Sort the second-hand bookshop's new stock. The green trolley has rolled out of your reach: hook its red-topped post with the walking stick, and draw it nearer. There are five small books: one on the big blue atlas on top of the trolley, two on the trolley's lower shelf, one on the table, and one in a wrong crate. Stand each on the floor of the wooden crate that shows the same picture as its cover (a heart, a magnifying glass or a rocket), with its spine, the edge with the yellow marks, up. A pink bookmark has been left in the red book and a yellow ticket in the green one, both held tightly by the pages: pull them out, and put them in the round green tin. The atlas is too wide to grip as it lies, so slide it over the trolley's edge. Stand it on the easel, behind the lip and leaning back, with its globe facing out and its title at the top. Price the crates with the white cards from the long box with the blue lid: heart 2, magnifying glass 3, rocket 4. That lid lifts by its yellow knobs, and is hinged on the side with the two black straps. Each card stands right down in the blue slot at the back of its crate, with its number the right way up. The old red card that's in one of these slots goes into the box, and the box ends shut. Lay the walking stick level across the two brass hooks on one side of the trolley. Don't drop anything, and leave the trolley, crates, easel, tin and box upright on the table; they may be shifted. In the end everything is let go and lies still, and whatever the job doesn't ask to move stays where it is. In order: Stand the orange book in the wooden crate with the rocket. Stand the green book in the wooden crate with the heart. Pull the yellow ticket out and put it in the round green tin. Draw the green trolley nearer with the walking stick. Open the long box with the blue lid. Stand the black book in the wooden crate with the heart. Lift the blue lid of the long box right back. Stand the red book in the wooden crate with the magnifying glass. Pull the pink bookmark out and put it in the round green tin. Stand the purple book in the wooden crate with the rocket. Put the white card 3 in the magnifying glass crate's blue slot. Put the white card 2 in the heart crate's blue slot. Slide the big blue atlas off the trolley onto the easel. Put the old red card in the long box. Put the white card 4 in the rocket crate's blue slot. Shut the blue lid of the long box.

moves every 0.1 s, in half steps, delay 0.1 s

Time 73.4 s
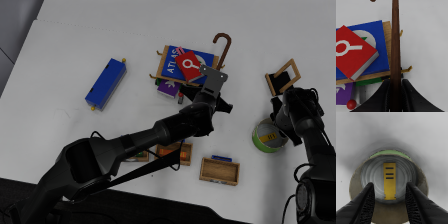C567 R584715326516599506533501406030 L530697350522569569592508462011

L526524528510488490490
L524520528510488490490
L524520528510488488490
L516516521507492493490
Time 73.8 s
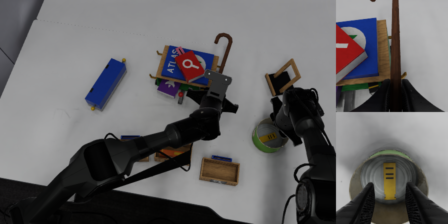C567 R584715326516599506533501406030 L535704353521566572594506468011

L512512520507492493490
L510508521507492493490
L510506521507492493490
L508506521507492493490
